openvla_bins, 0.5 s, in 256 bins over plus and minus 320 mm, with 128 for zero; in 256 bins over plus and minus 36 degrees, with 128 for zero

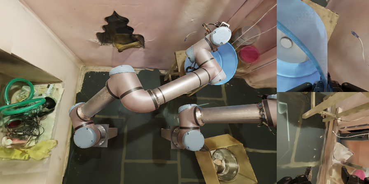R 962 60 1018, -7 -38 92, -10 -92 -39, 61. L 466 -323 832, 34 -25 90, -46 -89 -7, 5. Camera 1626, -1 -26 -97

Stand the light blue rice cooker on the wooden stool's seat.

128 128 128 128 128 128 175 119 116 145 97 144 124 0
